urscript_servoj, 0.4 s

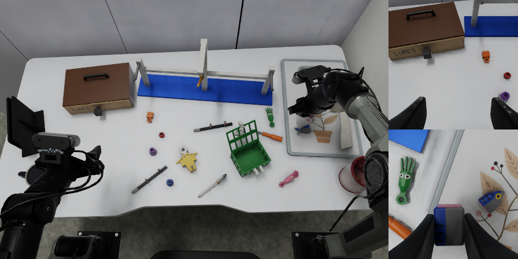R joints -2 102 -69 4 45 -22, 388 -296 100, 27 9 -96, 29 -96 -1, 26. L joints 1 40 -31 -3 37 9, 223 291 222, 74 -8 -66, -11 -99 0, 61. Camera 3 -5 844, 40 4 -92, 0 -100 -4
servoj([-0.0391, 1.7859, -1.2081, 0.0699, 0.7928, -0.3865]) # right
rq_move(189) # right
servoj([0.0178, 0.6977, -0.5441, -0.0496, 0.6499, 0.1630]) # left
rq_move(99) # left

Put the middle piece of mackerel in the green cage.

servoj([0.1159, 1.4436, -0.9000, 0.0188, 0.8131, -0.2426]) # right
rq_move(255) # right
rq_move(102) # left
